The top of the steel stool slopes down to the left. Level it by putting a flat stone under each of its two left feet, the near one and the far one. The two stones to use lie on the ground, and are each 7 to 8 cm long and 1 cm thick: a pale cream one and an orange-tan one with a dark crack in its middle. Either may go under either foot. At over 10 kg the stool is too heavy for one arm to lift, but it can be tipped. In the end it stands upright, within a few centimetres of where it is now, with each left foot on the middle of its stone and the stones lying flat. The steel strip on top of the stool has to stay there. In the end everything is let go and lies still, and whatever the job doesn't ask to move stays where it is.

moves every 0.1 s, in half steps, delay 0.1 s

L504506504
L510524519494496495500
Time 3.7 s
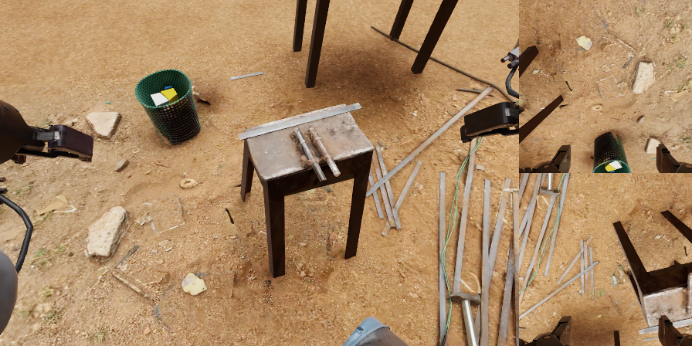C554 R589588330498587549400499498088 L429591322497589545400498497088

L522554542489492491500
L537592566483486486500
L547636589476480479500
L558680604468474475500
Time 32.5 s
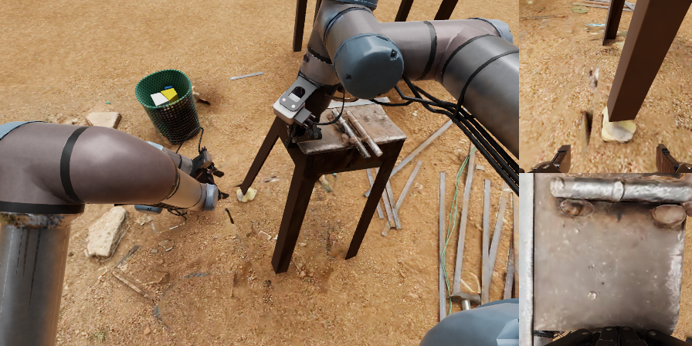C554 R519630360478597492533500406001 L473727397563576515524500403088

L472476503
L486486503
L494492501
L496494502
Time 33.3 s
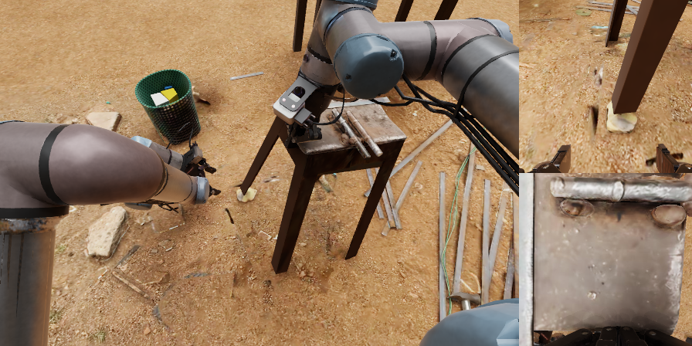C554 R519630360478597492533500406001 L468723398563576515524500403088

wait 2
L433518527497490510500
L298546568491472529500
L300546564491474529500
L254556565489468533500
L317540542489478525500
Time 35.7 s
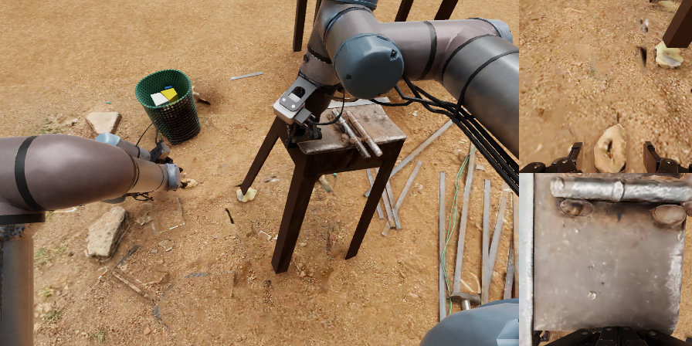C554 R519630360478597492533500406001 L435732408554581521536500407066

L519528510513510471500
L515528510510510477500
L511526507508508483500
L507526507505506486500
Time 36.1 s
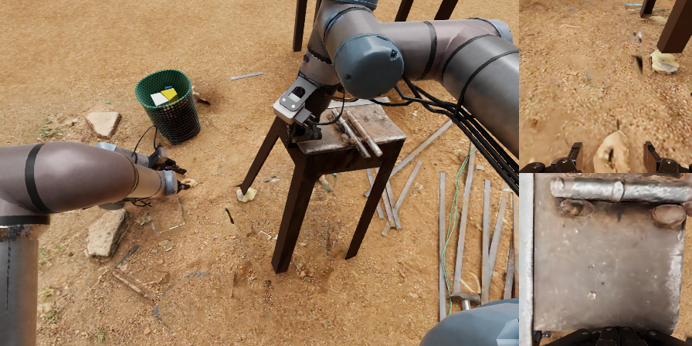C554 R519630360478597492533500406001 L438736409563574522532501405066

L504520504505504492500
L502512502
L502506502502500498460
L500502502502500498460
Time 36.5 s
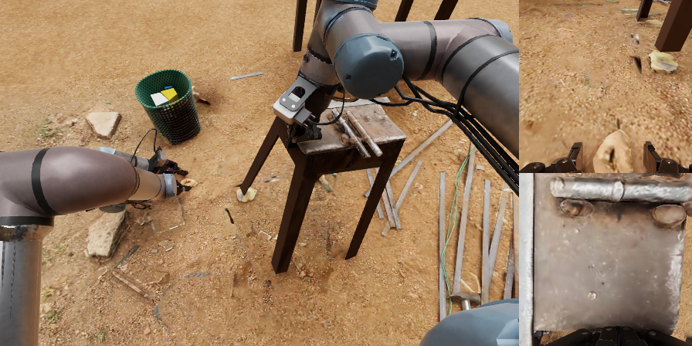C554 R519630360478597492533500406001 L438738410567571522530501405066

L500500502500500498460
hold
L500498502500500500460
L500500502500500500460
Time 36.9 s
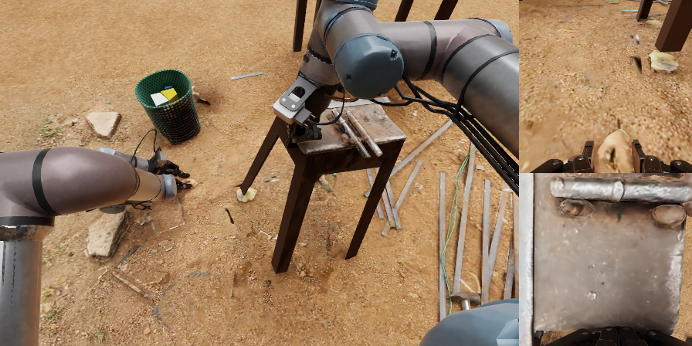C554 R519630360478597492533500406001 L438739410567571522530502405042

L500500502500500500460
L500500500500500500460
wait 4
L500490500
L500480500
L509466491500498500490
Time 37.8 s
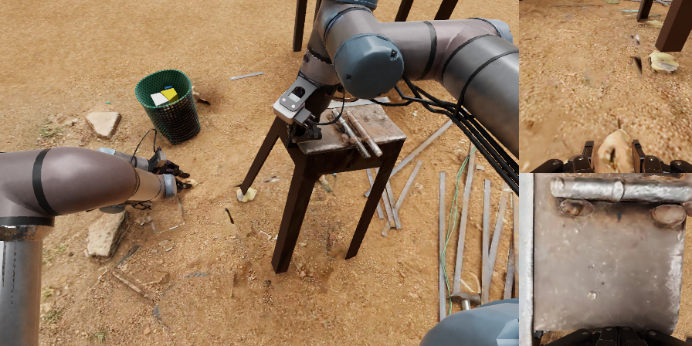C554 R519630360478597492533500406001 L438739410567571522530501405042

L518452484500494500490
L534436465500484500490
L550422447502476500490
L561412430502468500490
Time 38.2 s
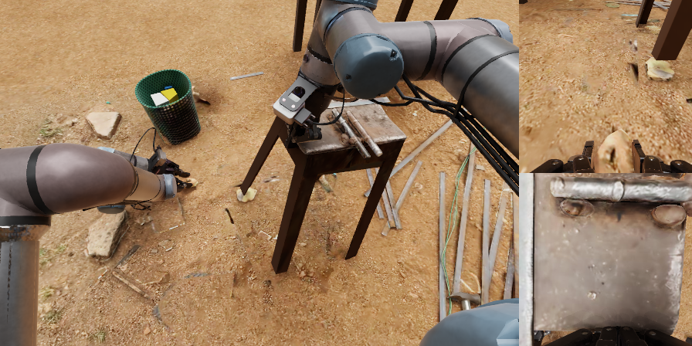C554 R519630360478597492533500406001 L440734408567571524533501405042

L567404416502462500490
L561410418500464500490
L554418423500466500490
L538440446500476500490
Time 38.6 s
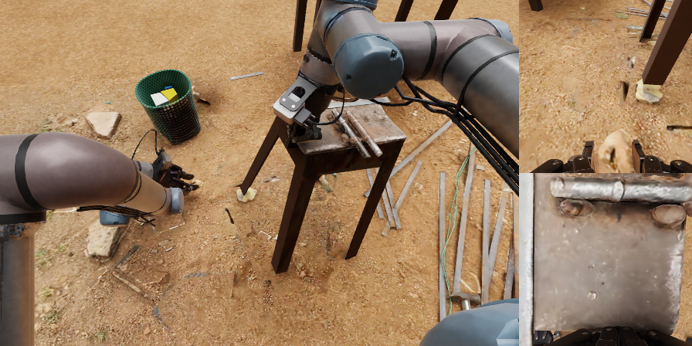C554 R519630360478597492533500406001 L448724398562571533546501411042

L524460464502484500490
L514476481502492500490
L507486493
L502492498
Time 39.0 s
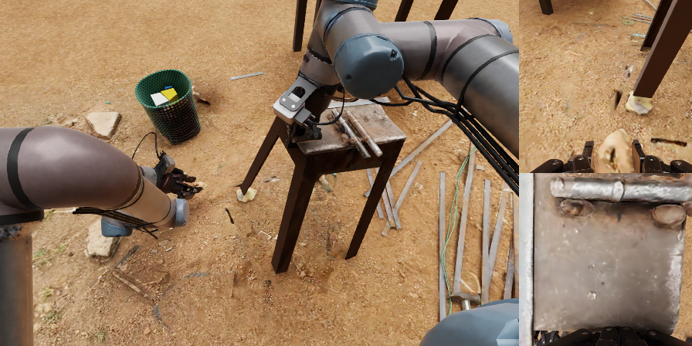C554 R519630360478597492533500406001 L451718393560571538552501415042

L502494500
L500496502
L500496502
hold
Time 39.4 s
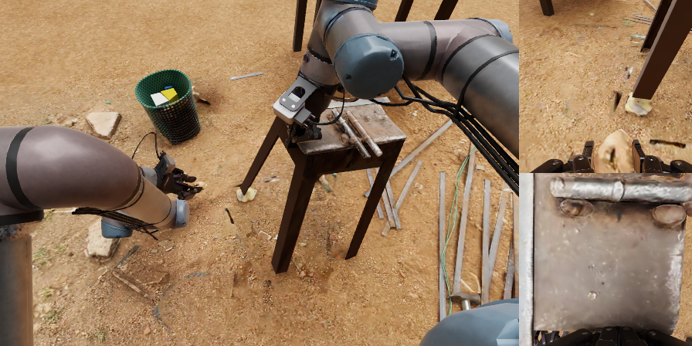C554 R519630360478597492533500406001 L451718393559571538553502415042

hold
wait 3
L513508491
L543524468500506500490
L590546431498514500490
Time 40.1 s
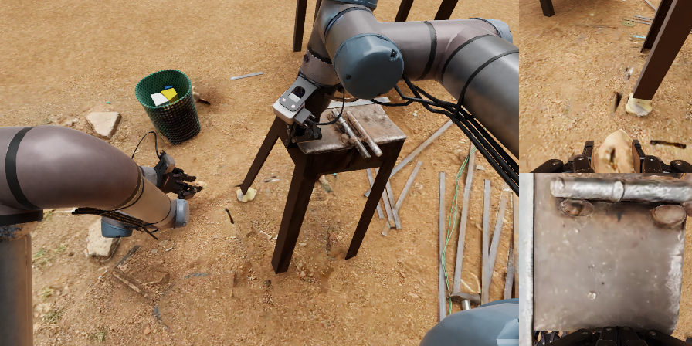C554 R519630360478597492533500406001 L452717393559571539553502415042

L639572381498524500490
L678588333498532500490
L647572356498526500490
L657570323498530500490
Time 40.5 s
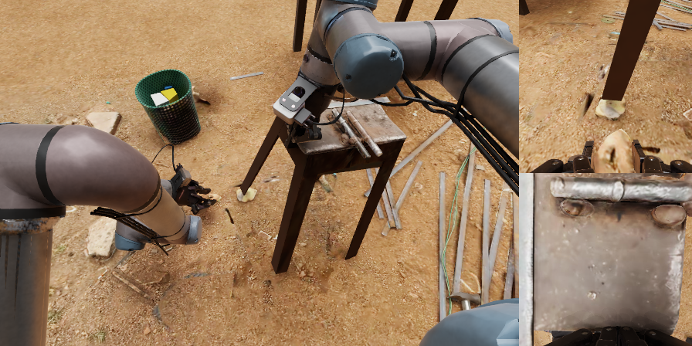C554 R519630360478597492533500406001 L469726379563571532544502410042

L656564295498534500490
L622548332498528500490
L622542307498530500490
L611532296498532500490
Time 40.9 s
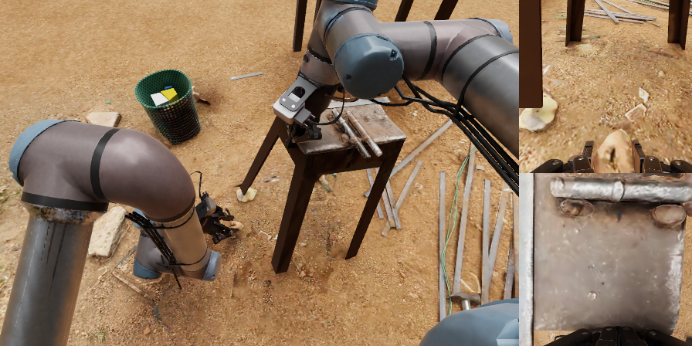C554 R519630360478597492533500406001 L486732357567571523532501405042

L602524289498532500490
L585514302498530500490
L560508343498524500490
L537502393498516500490
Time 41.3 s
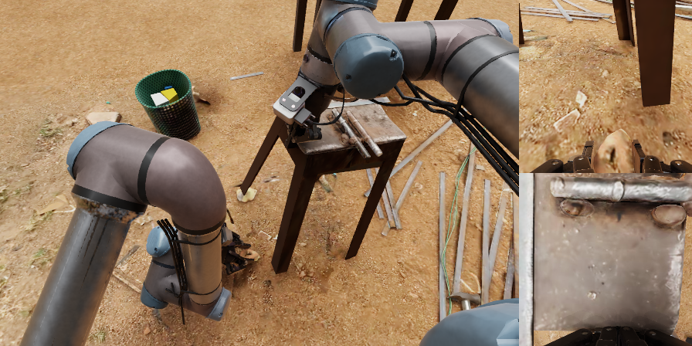C554 R519630360478597492533500406001 L497735336569571515521501402042

L521502436498510500490
L510500465
L504502482
L501500490
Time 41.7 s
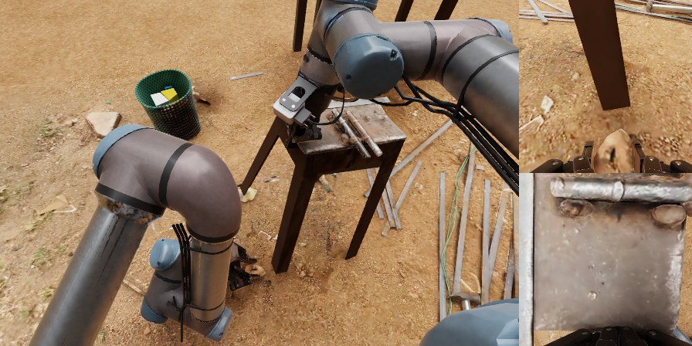C554 R519630360478597492533500406001 L501735327570571511516500401042

L501502494
L500500496
hold
hold
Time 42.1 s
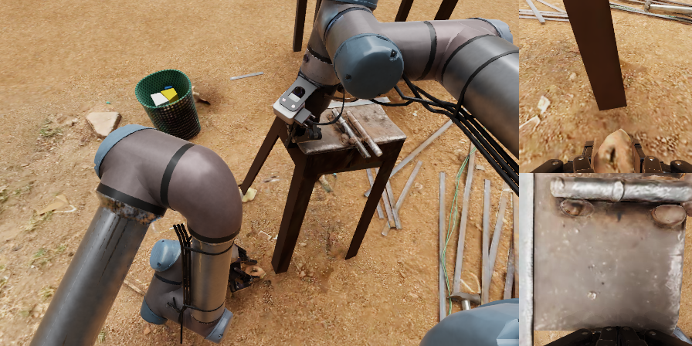C554 R519630360478597492533500406001 L501735326570571511515500401042

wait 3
L510506503
L521510506
L519510506
L527512509
L531514509
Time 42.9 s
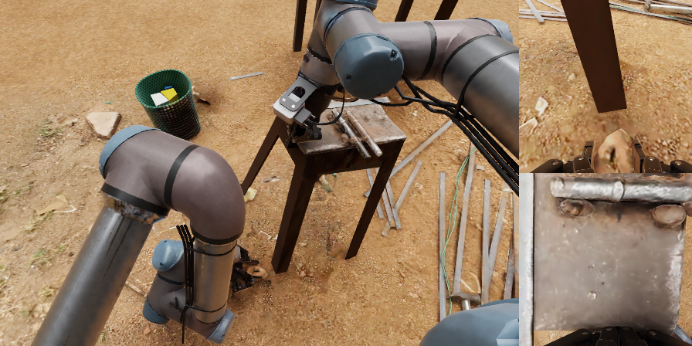C554 R519630360478597492533500406001 L502736326570571510515499401042

L527512509
L531512509
L533512509
L527510507
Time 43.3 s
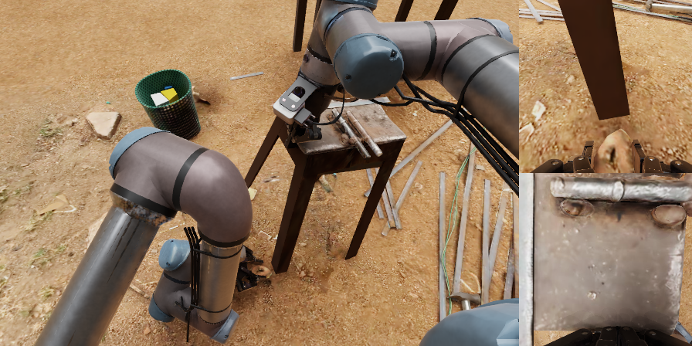C554 R519630360478597492533500406001 L506737327570571510515499401042

L529510507
L531510507
L535510508
L539510508
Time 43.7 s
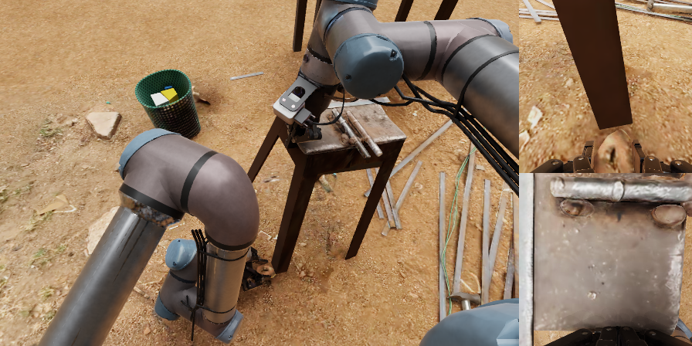C554 R519630360478597492533500406001 L510739328570571510515499401042

L541510508
L543508508
L543508508
L543508508
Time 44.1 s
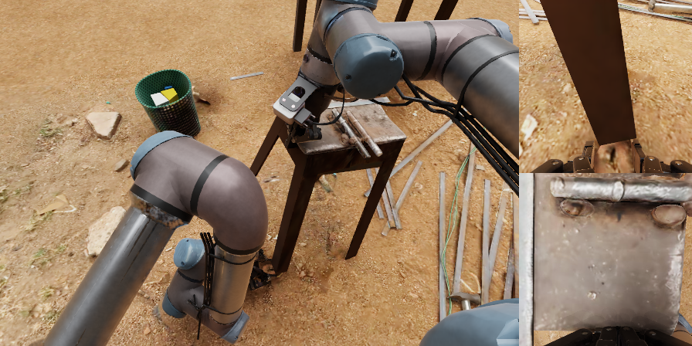C554 R519630360478597492533500406001 L515740329570571510515499401042

L533510507
L526512505
L516510504
L508508503
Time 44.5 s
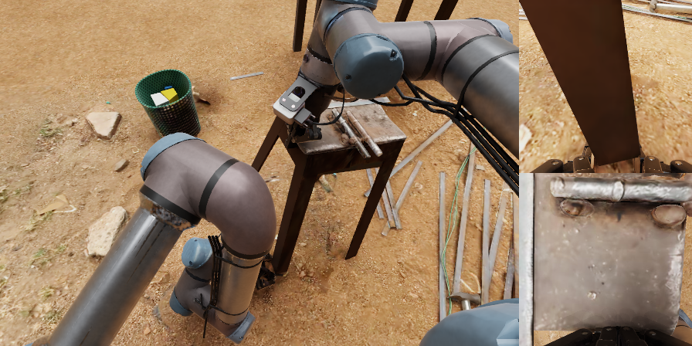C554 R519630360478597492533500406001 L519741329570571510515499401042

L504504502500500500520
L502502502500500500520
L502502502500500500520
L502502502500500500520
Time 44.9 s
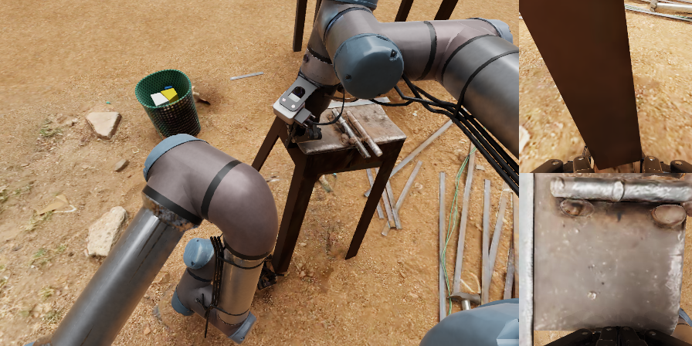C554 R519630360478597492533500406001 L519741329570571510515500401048

L500502500500500500514
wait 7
L482486498500498502500
L466476495
L434452493499494508525
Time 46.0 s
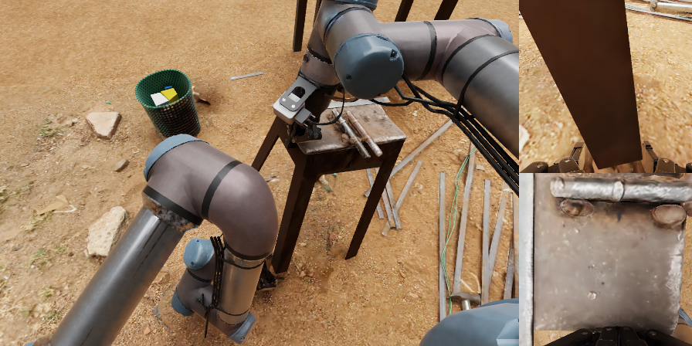C554 R519630360478597492533500406001 L519741329570571510515499401062

L408430495499494510525
L387408503499492514525
L376390511498492516525
L371378523496490516510
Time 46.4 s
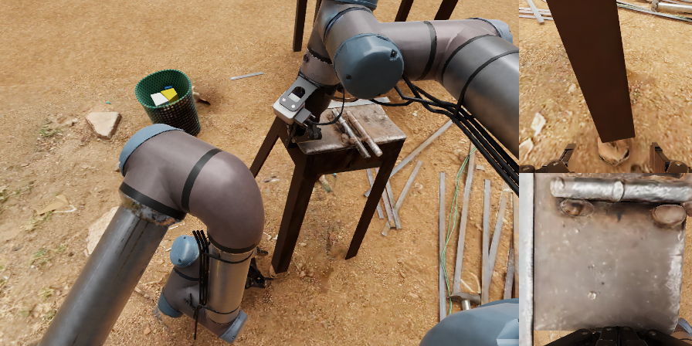C554 R519630360478597492533500406001 L509734329567573512518500402082

L370372529496490516500
L401400524497492512500
L403400524497492512500
L403400526497492514500
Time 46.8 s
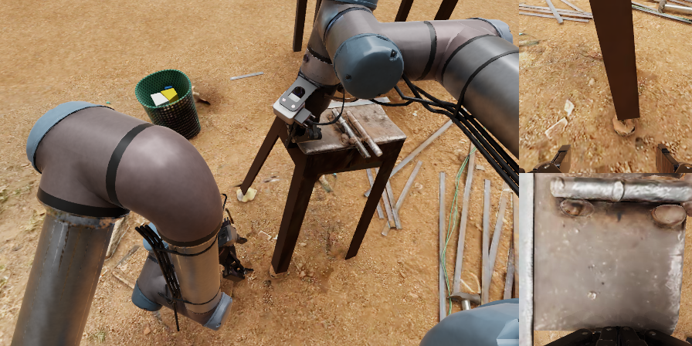C554 R519630360478597492533500406001 L495720332562578513521499402087

L409404527499494512500
L413410525499494512500
L436434518499496508500
L459456512499496506500
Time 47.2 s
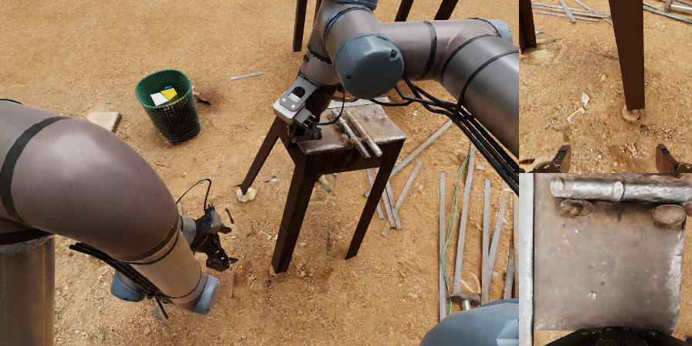C554 R519630360478597492533500406001 L484708335557581514524500403087

L475476506
L488488503
L494494501
L496496502
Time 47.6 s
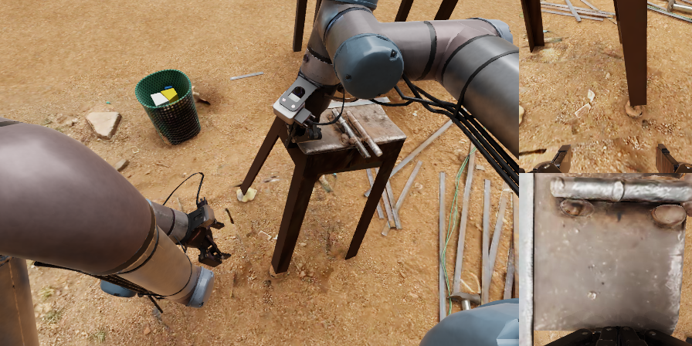C554 R519630360478597492533500406001 L481705336556582514525500403087

hold
hold
hold
hold
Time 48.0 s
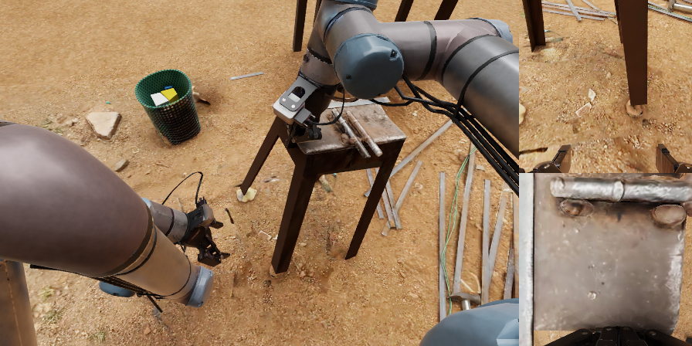C554 R519630360478597492533500406001 L480704336555582515526500403087

hold
R496500500
R492504497
R482508494503500494500
R475514491503500492500
R477512492503500492500
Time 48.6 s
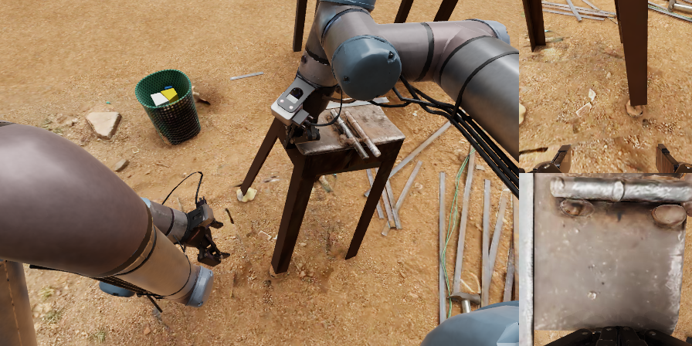C554 R518630360479597493533500406001 L480704336555582515526500403087

R473516491503500490500
R471518491503500490500
R475516491503500490500
R473516491503500490500
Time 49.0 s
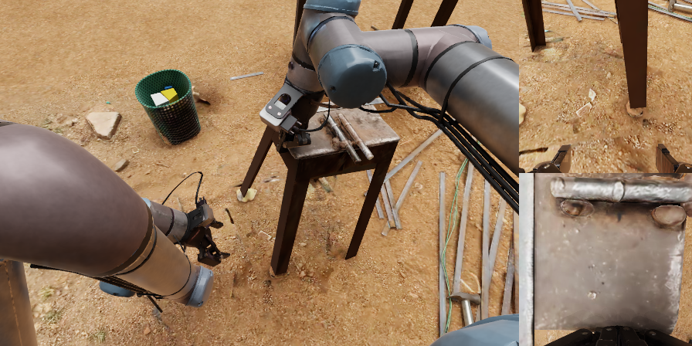C554 R514632358482598494533500406001 L480704336555582515526500403087

R473518491505500490500
R477514494505500492500
R475516491505500490500
R473518491505500490500
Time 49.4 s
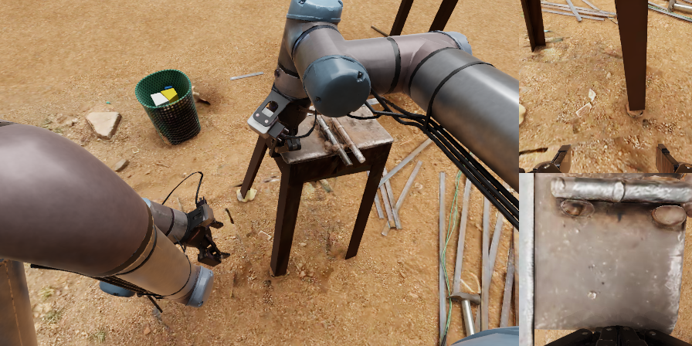C554 R510634357485599495533500406001 L480704336555582515526500403087

R479516494503500490500
R479516494503500490500
R482516494503500492500
R484514494503500492500
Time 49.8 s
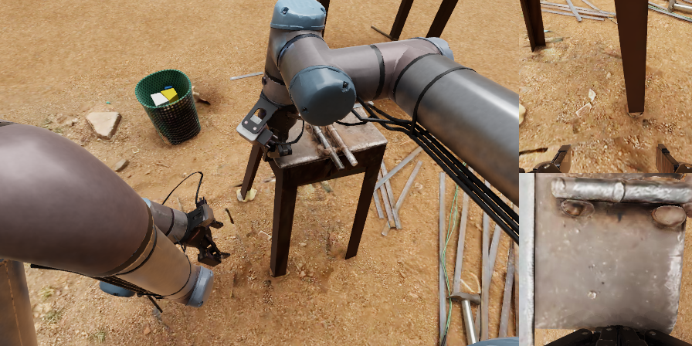C554 R507636356488599496534500406001 L480704336555582515526500403087

R484514494503500492500
R486514495503502492500
R486514495503502492500
R486514495503502492500
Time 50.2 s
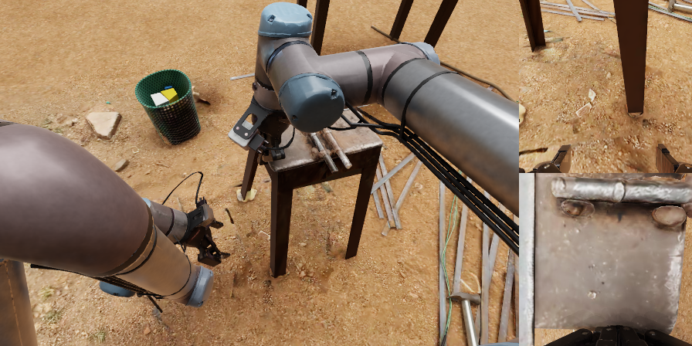C554 R504638355491600497534500406001 L480704336555582515526500403087

R486514495503500492500
R482516494503500492500
R477516492503500492500
R473496491503500494500
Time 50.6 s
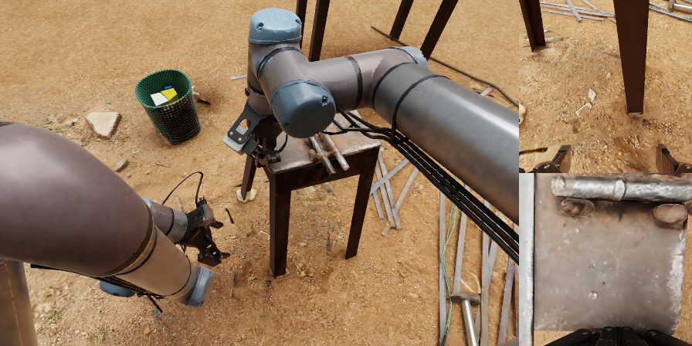C554 R503640355494600498533500406001 L480704336555582515526500403087

R471478489
R463442486
R459410486502500496500
R462378482502500496540
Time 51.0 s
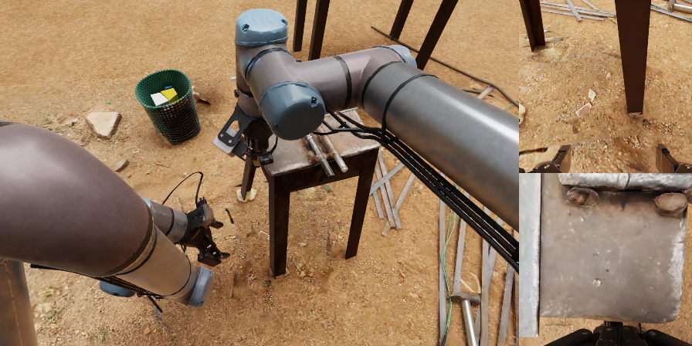C554 R499637353496600499533500406001 L480704336555582515526500403087

R466354478503498494540
R477342471503498494540
R484338464503498494540
R492352465503500494540
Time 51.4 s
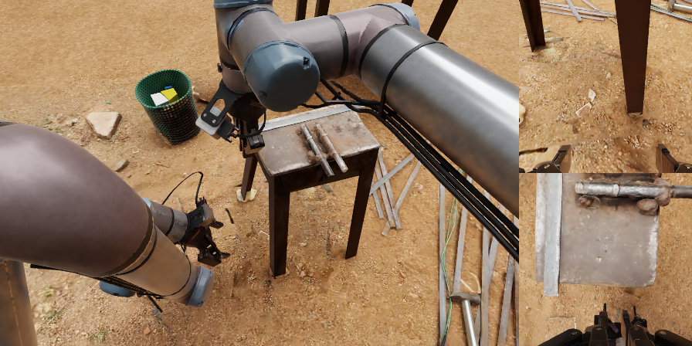C554 R496622351498600499533500406024 L480704336555582515526500403087

R495370465502500496540
R497406474502500498540
R498438482502500498540
R499464488502500500532
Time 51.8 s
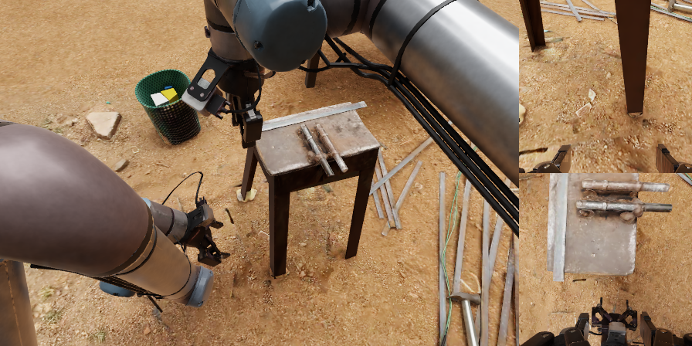C554 R495606347500600500533500406071 L480704336555582515526500403087

R499480494500500500517
R498488496500500500508
R498492498500500500507
R498494498
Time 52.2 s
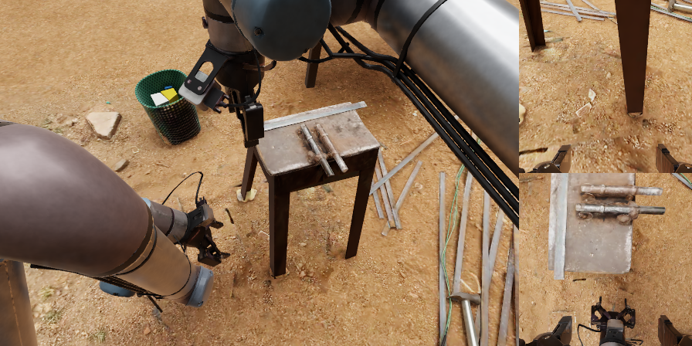C554 R495604347500600500533500406088 L480704336555582515526500403087

hold
hold
hold
hold
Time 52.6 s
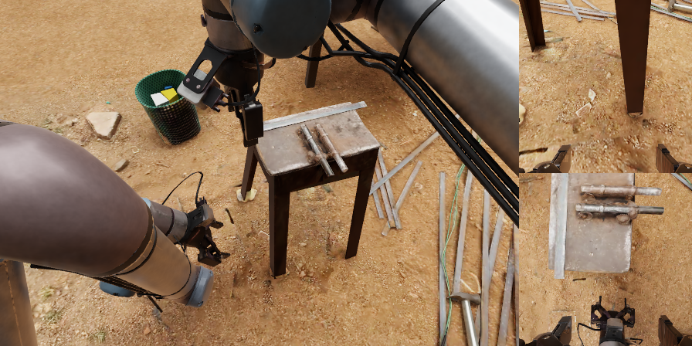C554 R495603346500600500533500406088 L480704336555582515526500403087

hold
hold
hold
hold
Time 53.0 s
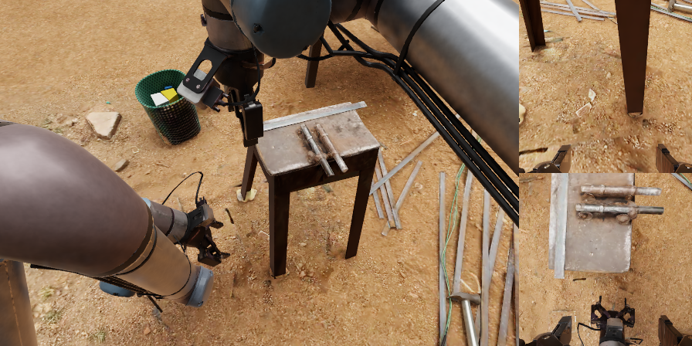C554 R495603346500600500533500406088 L480704336555582515526500403087

hold
hold
hold
hold
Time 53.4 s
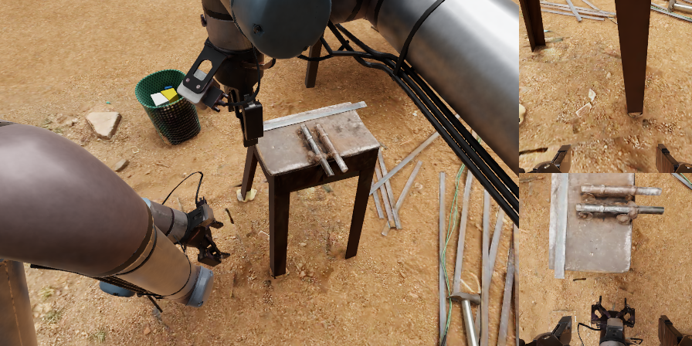C554 R495604346500600500533500406088 L480704336555582515526500403087

hold
hold
hold
hold
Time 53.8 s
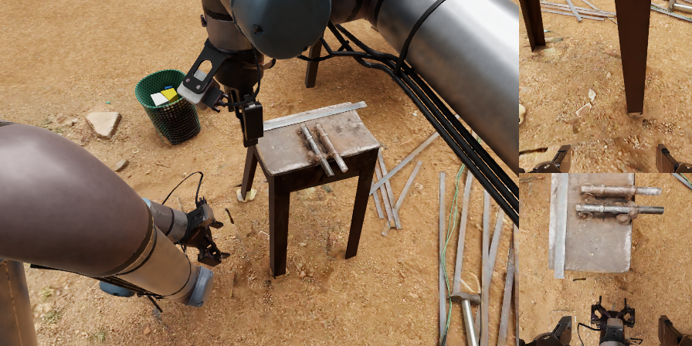C554 R495604346500600500533500406088 L480704336555582515526500403087

done
